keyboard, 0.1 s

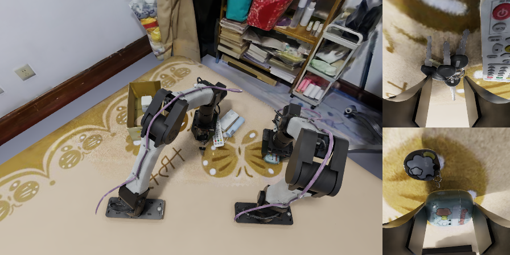R 339 807 398, 3 98 18, 98 0 -21, 61. L 59 812 492, -2 100 -2, 98 1 -19, 46. Camera 846, 1 83 55, 100 -1 0

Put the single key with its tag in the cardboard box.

R> x41 L> x1
